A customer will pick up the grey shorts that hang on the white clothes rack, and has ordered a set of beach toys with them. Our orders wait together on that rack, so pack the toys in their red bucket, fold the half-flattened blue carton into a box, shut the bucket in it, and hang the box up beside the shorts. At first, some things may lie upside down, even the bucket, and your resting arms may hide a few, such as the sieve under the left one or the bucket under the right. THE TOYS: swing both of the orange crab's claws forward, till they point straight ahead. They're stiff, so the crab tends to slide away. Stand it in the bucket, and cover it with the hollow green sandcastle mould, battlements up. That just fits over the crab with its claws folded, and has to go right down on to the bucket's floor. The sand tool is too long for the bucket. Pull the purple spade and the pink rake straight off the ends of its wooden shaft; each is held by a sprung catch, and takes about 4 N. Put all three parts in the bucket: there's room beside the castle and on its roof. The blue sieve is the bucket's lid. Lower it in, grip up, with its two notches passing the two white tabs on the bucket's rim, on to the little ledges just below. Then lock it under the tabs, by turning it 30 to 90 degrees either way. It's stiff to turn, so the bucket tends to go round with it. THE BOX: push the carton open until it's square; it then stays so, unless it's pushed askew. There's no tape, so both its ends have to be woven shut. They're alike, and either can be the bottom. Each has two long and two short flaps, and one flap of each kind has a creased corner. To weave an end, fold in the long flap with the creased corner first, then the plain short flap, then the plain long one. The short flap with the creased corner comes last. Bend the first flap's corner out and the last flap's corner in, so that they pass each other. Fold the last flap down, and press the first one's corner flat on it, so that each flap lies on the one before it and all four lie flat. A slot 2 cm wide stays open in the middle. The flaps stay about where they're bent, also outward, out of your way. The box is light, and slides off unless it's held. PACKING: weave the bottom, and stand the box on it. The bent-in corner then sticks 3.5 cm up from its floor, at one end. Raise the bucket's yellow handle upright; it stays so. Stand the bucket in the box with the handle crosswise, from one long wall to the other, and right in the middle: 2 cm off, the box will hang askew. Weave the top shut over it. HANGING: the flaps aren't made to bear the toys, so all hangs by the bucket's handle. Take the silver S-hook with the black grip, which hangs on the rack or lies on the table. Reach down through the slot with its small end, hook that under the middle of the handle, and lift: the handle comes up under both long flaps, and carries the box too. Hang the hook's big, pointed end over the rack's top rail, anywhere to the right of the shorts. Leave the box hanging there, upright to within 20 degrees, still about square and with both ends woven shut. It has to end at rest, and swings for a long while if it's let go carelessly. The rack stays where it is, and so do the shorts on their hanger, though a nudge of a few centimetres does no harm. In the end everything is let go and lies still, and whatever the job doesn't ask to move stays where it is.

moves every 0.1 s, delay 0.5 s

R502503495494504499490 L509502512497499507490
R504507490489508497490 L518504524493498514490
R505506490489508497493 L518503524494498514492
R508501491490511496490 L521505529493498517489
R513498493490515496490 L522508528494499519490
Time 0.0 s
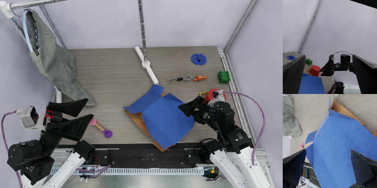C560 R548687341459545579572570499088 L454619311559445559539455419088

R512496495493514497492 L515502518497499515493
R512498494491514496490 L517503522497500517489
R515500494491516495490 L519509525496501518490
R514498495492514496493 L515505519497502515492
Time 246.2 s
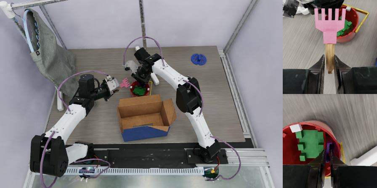C560 R494721398459590513535502594007 L464696375573538556547531418014

R502498501503500500494
R503496500503500500494
R503495500503500500494
R503495500503500500494
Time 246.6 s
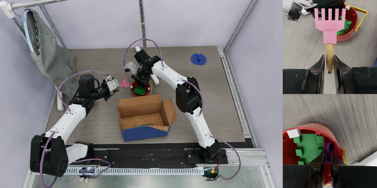C560 R494725398459590514535502594007 L464696375573538556547531418014

R503493501503500500494
R503492501503500500494
R503491501503500500494
R503491501
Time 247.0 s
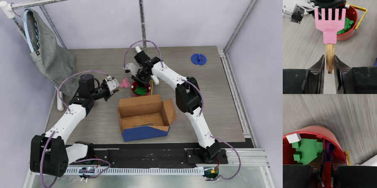C560 R494726398458590513535502594007 L464696375573538556547531418014

R503491500
R503491501
R503491500
R503491500
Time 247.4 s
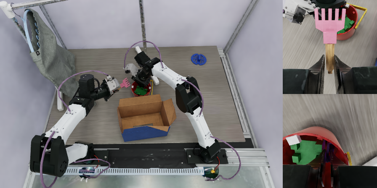C560 R493727398458590514535502594007 L464696375573538556547531418014

R503491500
R503491500
R503491500
R503492501
R502492502
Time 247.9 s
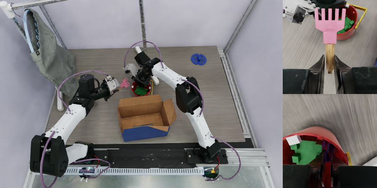C560 R493727398458590514535502594007 L464696375573538556547531418014

R501493502
R500495502
R500496502
R500496502
R500496502
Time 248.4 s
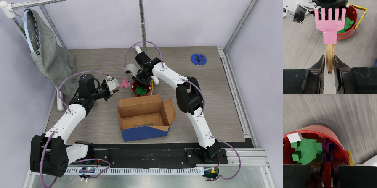C560 R494726398458590515535501594007 L464696375573538556547531418014

R500496502
R500496502
R500496502
R500496502
R499497502
R499498501
R500498501
R500498501
R499498501501500500514
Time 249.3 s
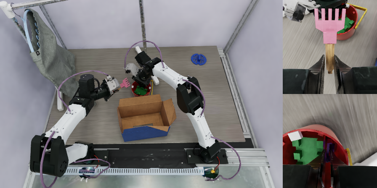C560 R494726398458590515535500594007 L464696375573538556547531418014

R499499501501500500510
R499499501500500500508
hold
hold
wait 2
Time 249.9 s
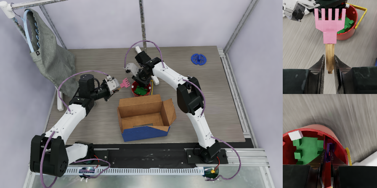C560 R494725398458590516535500594013 L464696375573538556547531418014

hold
R500489498
R500477496498499500500
R501464496
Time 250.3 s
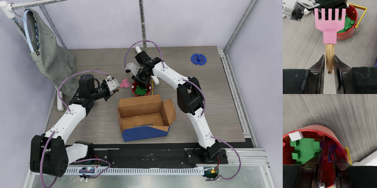C560 R494725398458590516535500594016 L464696375573538556547531418014

R502456496498500499500
R503469494497500498500
R513479488492504500504 L504497507503501497490
R521490484487507502500 L508494514506502493490
R527489482484510504500 L511492519508503491490
R524473485487512509511 L512491520511503490490
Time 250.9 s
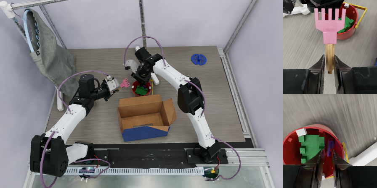C560 R494716399457589518535498594016 L464696375573538556547531418014

R518457486490513514510 L512487521513504489490
R510453485492512516508 L512484521515504490490
R501453485494511517510 L513483519516504490490
R495457487495511517510 L512483517517503491490
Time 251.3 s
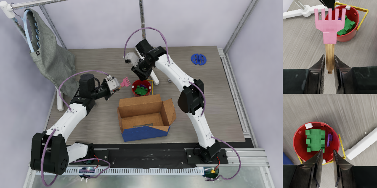C560 R497705398456588517539502592020 L466696378575535556547532418014

R492463489496510517507 L512483514517503491490
R485464490498513517505 L511481513518501491490
R480464492501514516505 L510479511518499491490
R478466494503515515500 L509479508517499491490
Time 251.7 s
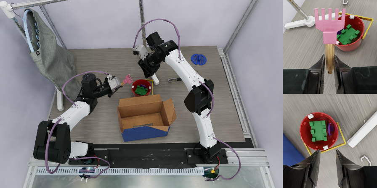C560 R503690397447582521549510587032 L469696383580523556547536419014

R475476492502512513500 L506480506513498494490
R474488489500510509500 L502482506510498496490
R476497490499508507500 L500485504506497498490
R479502493499507505500 L499490504504497499490
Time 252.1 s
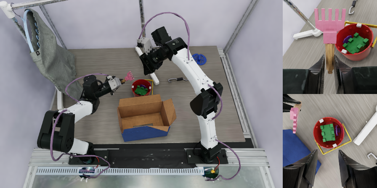C560 R502680393441576525556517581042 L471695387581511557548543423014

R484503495499507504500 L499494503502498499490
R486500497500506504500 L499494503502498499490
R487498497501505504500 L499494503502498499490
R488498497501504504500 L499495503
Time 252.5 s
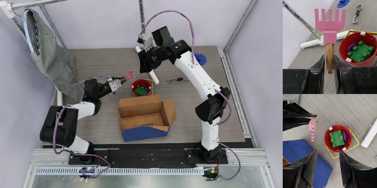C560 R497671389435569532561522576044 L474692388583501556549549428014

R488499496501504504500 L499496503
R488499496501504504500 L499496503501498500490
R490500498501503503500 L499497503
R492500501501503502500 L499497503
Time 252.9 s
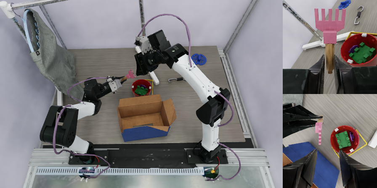C560 R493672386435569533564525572044 L474691389583500556549550429014

R494500503501502502500 L499497503
R495501504 L499497503
R494501503 L499497503
R494501503 L498497503
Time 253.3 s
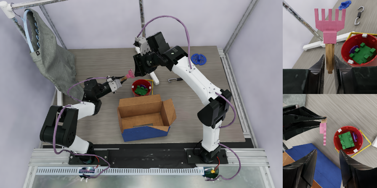C560 R491671384435568535565527571044 L474690389583499556549551429014

R494501503 L499497503
R494501503 L499497502
R494501503 L499497502
R495502503 L499497502
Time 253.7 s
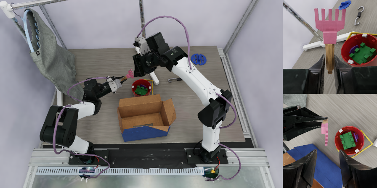C560 R491671383435567535566527570044 L474690389583499556549551429014

R496503502 L499497502
R498503501 L499497502
R499502501 L499497502
R500503500 L499497502
R500503500 L499497502
R500503500 L500497502
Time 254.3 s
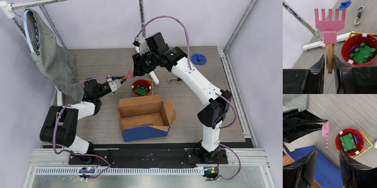C560 R490671384434566536566527570044 L474690389583499556549551429014

R500502500 L500497502
R500502500 L500497501
R500502500 L500497501
R500502500 L501497501
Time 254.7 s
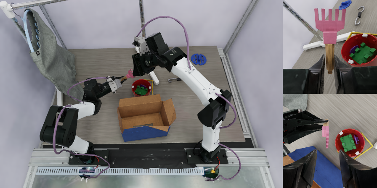C560 R489671384434566537566527570044 L473690389582499557549551429014

R500502500 L501497501
R500502500 L501497501
R500502500 L501497501
R500502500 L501497500
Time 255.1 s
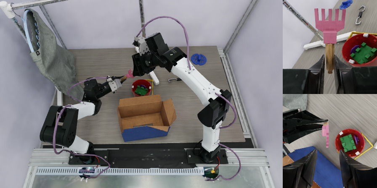C560 R489671384434566537566527570044 L473690389582499557550551430014

R500502500 L501497500
R500502500 L500497501
R500502500 L500497501
R491506505500502501500 L500497501
R484509509500503501500 L500497501
R483510510500503502500 L500498500
R482515511500501501494 L500498500
R484518513499501500494
R487518512499500499495
R488517511
R488513510
R489509510
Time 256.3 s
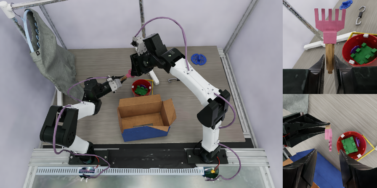C560 R486671385433564538567528569043 L473690389582499557550551430014

R488507510
R492506507
R495506504500499499500
R497505503
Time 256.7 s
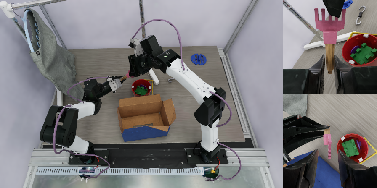C560 R484675386434565538567528569038 L473690389582499557550551430014

R498506502
R498506502
R498506502
R498506502
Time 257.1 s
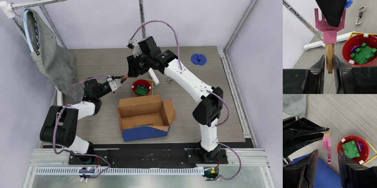C560 R482677387434565538567528569038 L473690389582499557550551430014

R498506502
R498506502
R498505502
R499503501
hold
R501498499
R501498499
R501498499
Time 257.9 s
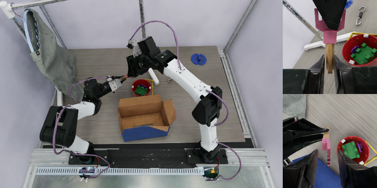C560 R482678388434566537567528569038 L473690389582499557550551430014

R501498499
R501498499
R501498499
R501498499
R501498499
R500498500
R500498500
R500497500
R500497500
R500497500
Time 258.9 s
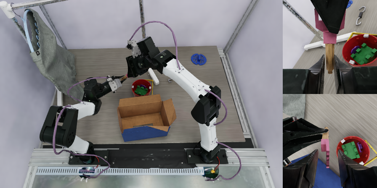C560 R482679388435566537567528569038 L473690389582499557550551430014

R500498500
hold
R500498500
R501497499500499500488
R502495498499499500488
R501495499500499501477
R499497501500500501485
R500500501500500501477
R500500501500500501487
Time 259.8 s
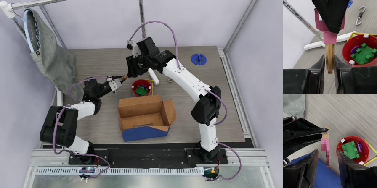C560 R482679388435567537567528569037 L473690389582499557550551430014

R500500501500500501493
R500501502
R500501502
R500501502
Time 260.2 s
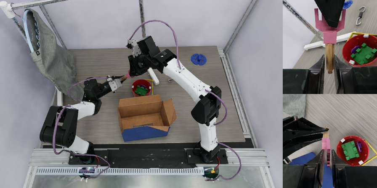C560 R482678388435566537567527569010 L473690389582499557550551430014

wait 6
R500494502502501502496 L496509502496497501490
R500487503503501503496 L492519503493495502490
R502483503504501503496 L490525503490494502490
R502478502504501504496 L489529502489494503490
R502474502505501505496 L489534501487494503490
R502470502506501505496 L487539501484493503490
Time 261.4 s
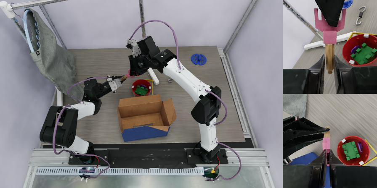C560 R482678387434566536566528570005 L473690389582499558550551430014

R503466502507501506496 L485545502482492503490
R504462503508501507496 L483550502480490504490
R508461499507500506496 L485547501483493504490
R511459496506500505496 L486544501485495503490
R511459495505499505496 L488540499488497503490
R511460494505499504496 L491533497491499502490
R512467493503499503496 L493528496493499502490
R513473492 L493527496493499501490
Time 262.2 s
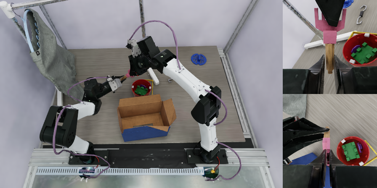C560 R482678388434566537566527570005 L473691390581500559551550430014

R512476492 L493526496493499501490
R512474493 L492527496493499501490
R511472494502500503496 L491526497493498501490
R511474494502500503496 L492526497493498501490
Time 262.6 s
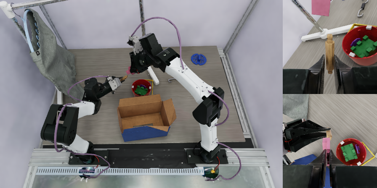C560 R483672388433562540566527570005 L470696391579505562553546429014

R510476494502500502496 L493524496493499501490
R509477494 L494522496494499501490
R508478494 L494521496494499501490
R508480494 L495521496494499501490
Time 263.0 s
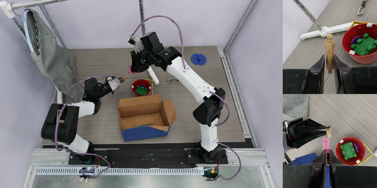C560 R484670388433563540566527570005 L470697391578507562553545428014

R508482495 L495521495494499501490
R508483495 L495521496494499501490
R508483494 L495521495494499501490
R508482494 L495521495494499501490
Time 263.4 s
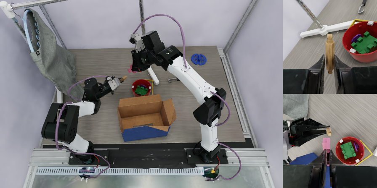C560 R485669388433562540566527570005 L469698392578507563554545428014

R508483495 L495521496494499501490
R508483495 L495521495494499501490
R507482495 L495521495494499501490
R508482495 L495521495494499501490
R508482495 L495521495494499501490
R507482495 L495521495494499501490
R507482495 L496519496495499501490
R507482495 L497513498497499500490
R507482495 L498506500
R507482495
R507482495 L499498501
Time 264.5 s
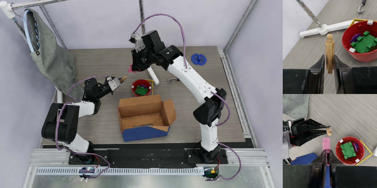C560 R485668388433562540566527570005 L469700391577508563554544428014

R507483495 L500497501
R505486496 L500497501
R503491497 L500497501
R500498498 L500497501
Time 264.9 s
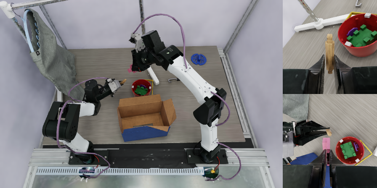C560 R485668388433562540566527570005 L468704390577512563554541426014

R500502499 L500497501
R500502499 L500498501
R500502499
R500502500
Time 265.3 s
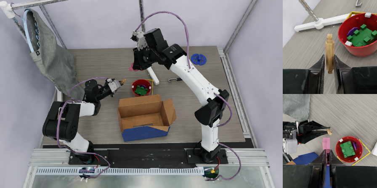C560 R486664387432561541566526570005 L468704390577512563554541426014

hold
hold
R498517500500496494496 L497495491498505506490
R498532500500493488496 L494489483497509512490
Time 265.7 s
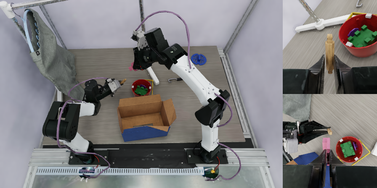C560 R487663387432560541566526570005 L468704391577511563554542427014

R497535500500493487496 L494487482497510512490
R496547501499491483496 L497478473499514514490
R496559502498490479496 L501481463497518515490
R496555501498491481496 L502491464494516513490
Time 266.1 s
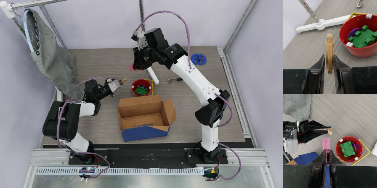C560 R487664387432561541566526570005 L468704391577511563554542427014

R497556499498491480496 L499493458493516513490
R499553497498490481496 L496497453492515513490
R499548498498491482496 L494500452492514512490
R501553497498490480496 L497499463493510508490
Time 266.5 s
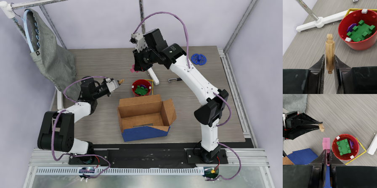C560 R488668387434565538563519575005 L465700386578520559545547424014

R502555496498490478496 L500500476494506504490
R503548495498491481496 L503501486494504501490
R504546494498491481496 L503497492497503500490
R505542495498492482496 L503494494499503499490
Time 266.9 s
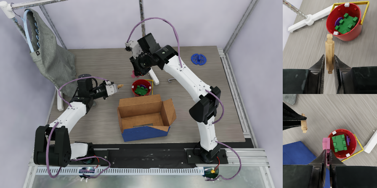C560 R488679387441574532558511581005 L463698377580533549530549418014

R505539495498493483496 L503492496499503499490
R504536496498494485496 L504492496500503499490
R503535495497495487496 L504492496500503499490
R503532495497495488496 L504491497500503499490
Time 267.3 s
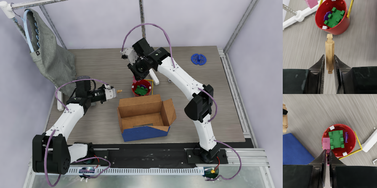C560 R488688386450582527551503586005 L462699371580540544524546415014

R502531495497496489496 L504491497
R501531495497496489496 L504491497
R501531494497496489496 L504491497
R501531494496496489496 L504491497
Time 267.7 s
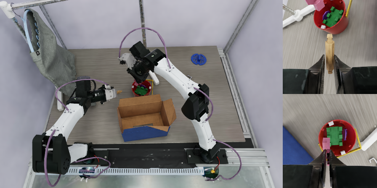C560 R490694385457587524546498589005 L462700371580541544524546414014

R501528495496497490496 L503492497
R501525495497498492496 L503494497
R501522495497499493496 L503496496
R501521494497499493496 L503497497
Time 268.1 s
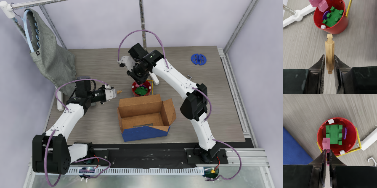C560 R490697385460589522542496591005 L462700371580541544524546414014

R501521494497500493496 L503496497
R501521494497500494496 L504495498
R501521494497500494496 L504495498
R501521494497500494496 L503495498
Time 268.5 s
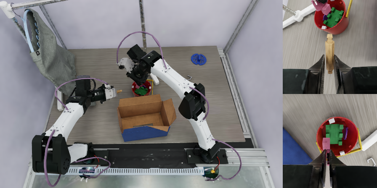C560 R490699385462590521540495592005 L462699371580541543523546414014

R501521494497500494496 L503495498
R501521494497500494496 L504496498
R501521494497500494496 L504496498
R500520495497500494496 L503495498
R500516497497500495496 L503496498
R501513499498500497496 L504496498
R502507500 L504496498
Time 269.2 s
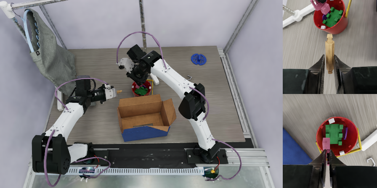C560 R490699385463591521540495592005 L461699370580542543523545414014

R502502500 L503495498
R502501501 L503495498
R502501501 L504496498
R502501501 L503495498
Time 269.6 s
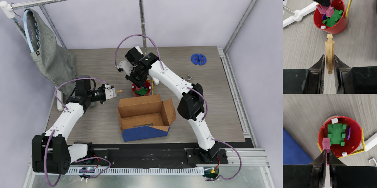C560 R490703383466592519538495592005 L461699370580542543523545414014

R502501500 L503495498
R502501500 L503495498
R502501500 L504495498
R502502500 L504495498
R502501501 L503496498
R502501501 L503496498
L503496498
L503496498
R503507500496499496496 L503496499
R504513499493498492496 L502496499
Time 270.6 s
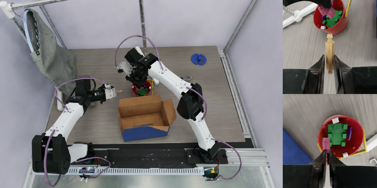C560 R490704383467593519538495592005 L462699370580542543523545414014

R503512500494499494496 L502496499
R502510499495500496496 L502496499
R504508496497501498496 L502497499
R500506499500501500496 L502497499
R499510499 L502497499
